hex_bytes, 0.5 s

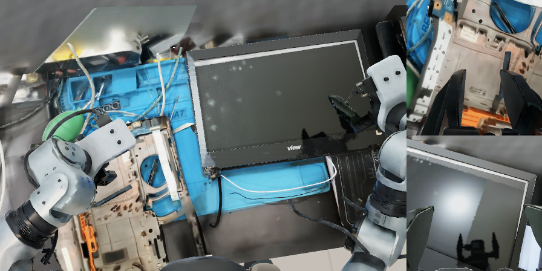R 253 795 284, -39 64 67, 88 4 47, 82. L -163 837 155, 24 96 13, 55 -3 -83, 33. Camera 928, 0 97 25, 100 0 0

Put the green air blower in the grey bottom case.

80080080080080080000075036E7CD9D384E246384
